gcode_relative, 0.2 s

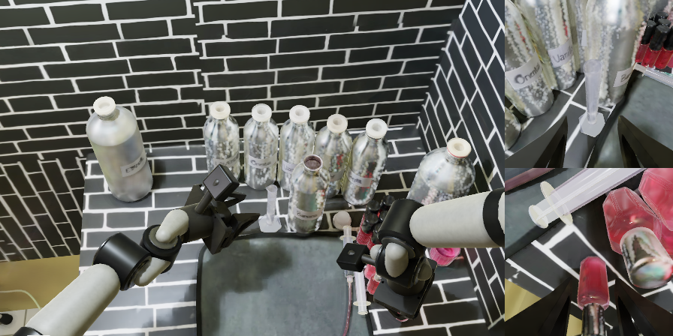R 328 -224 38, -11 -17 -98, 84 -55 0, 36. L 479 35 109, 47 -77 -42, -86 -52 0, 42. Camera 21 33 904, 56 -1 -83, -2 -100 0

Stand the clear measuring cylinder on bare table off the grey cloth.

T1 G91 G1 X0.9 Y0.9 Z9.3 A0.3 B0.0 C0.8 S36.5
T2 G91 G1 X7.7 Y-13.9 Z-9.1 A0.0 B0.0 C0.0 S43.2
